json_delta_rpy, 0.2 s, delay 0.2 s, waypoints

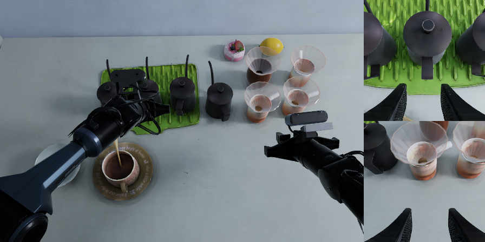R 316 -206 151, 67 17 -72, 18 -98 -6, 36. L 386 165 147, 53 4 -84, 8 -100 0, 36. Camera -1 6 862, 44 6 -90, 5 -100 -4

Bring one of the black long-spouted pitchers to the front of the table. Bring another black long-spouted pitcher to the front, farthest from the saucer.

{"right": {"position": {"x": 40.0, "y": 55.5, "z": -5.5}, "rotation": {"roll": -1.4, "pitch": 5.5, "yaw": 1.9}}, "left": {"position": {"x": 1.7, "y": -4.0, "z": -1.1}, "rotation": {"roll": 0.0, "pitch": -1.4, "yaw": -0.8}}}
